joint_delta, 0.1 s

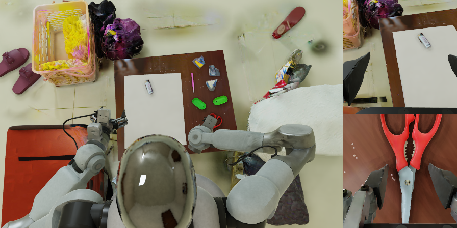R joints -7 48 -73 103 123 26 69, 377 -201 15, 34 -22 -92, -54 -84 0, 49. L joints 83 -39 -19 -136 -59 31 -38, 418 217 258, 80 -11 -59, -14 -99 -1, 92. Camera 11 -30 1397, 31 0 -95, -3 -100 -1

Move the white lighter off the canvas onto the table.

R510491503519502498514499 L459472531516499525478500
